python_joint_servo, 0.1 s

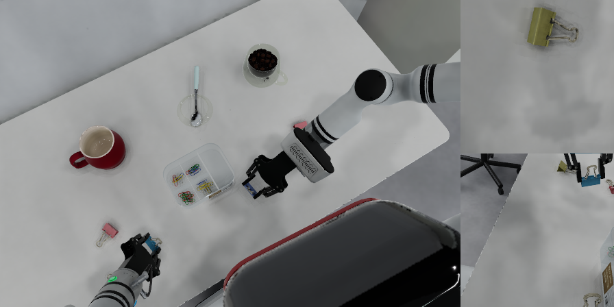R joints 23 83 -146 -76 119 38 250, 242 -94 53, 4 70 -71, 98 11 17, 31. L joints -1 -87 137 116 -23 -51 212, 256 158 67, 37 -34 -86, 93 8 37, 31. Camera 124 46 806, 27 -18 -95, -55 -83 0
right.servo_j([0.397, 1.440, -2.542, -1.333, 2.080, 0.666, 4.371])
right.gripper.move(0.031)
left.servo_j([-0.015, -1.524, 2.385, 2.021, -0.404, -0.886, 3.701])
left.gripper.move(0.031)

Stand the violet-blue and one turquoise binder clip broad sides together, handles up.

right.servo_j([0.367, 1.501, -2.577, -1.348, 2.083, 0.625, 4.422])
right.gripper.move(0.001)
left.servo_j([-0.072, -1.509, 2.380, 2.018, -0.497, -0.924, 3.698])
left.gripper.move(0.000)
